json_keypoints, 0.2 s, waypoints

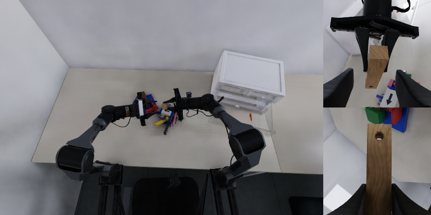R 320 10 219, 17 85 -49, -78 -19 -60, 26. L 288 68 255, 34 -89 -31, -84 -14 -52, 48. Camera -93 13 992, 46 2 -89, 3 -100 -1
{"right": {"points": [299.6, -92.6, 277.7, 338.1, 14.1, 232.5, 302.6, 5.6, 205.2]}, "left": {"points": [247.4, 174.8, 291.8, 259.5, 63.3, 237.4, 316.4, 72.7, 272.6]}}

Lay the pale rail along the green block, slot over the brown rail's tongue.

{"right": {"points": [300.3, -89.3, 271.3, 330.6, 18.4, 224.8, 302.5, 13.0, 206.3]}, "left": {"points": [245.6, 174.4, 286.8, 254.6, 62.4, 232.6, 313.1, 71.4, 266.8]}}
